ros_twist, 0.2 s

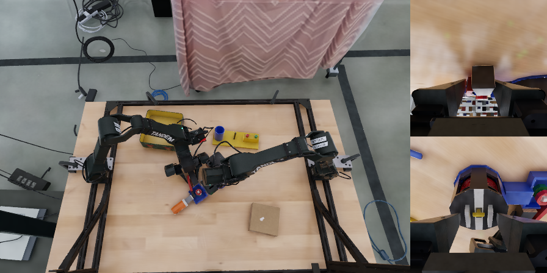R -14 -34 74, 28 21 -94, -60 80 1, 48. L -15 79 15, -68 -25 -69, 34 -94 0, 40. Camera -299 27 1019, 43 -1 -90, -2 -100 0

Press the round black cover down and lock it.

right_twist: {linear: {x: 0.000, y: -0.001, z: 0.013}, angular: {x: 0.00, y: 0.00, z: 0.00}}
right_gripper: {position: 0.050}
left_twist: {linear: {x: 0.000, y: 0.000, z: 0.000}, angular: {x: 0.00, y: 0.00, z: 0.00}}
left_gripper: {position: 0.000}
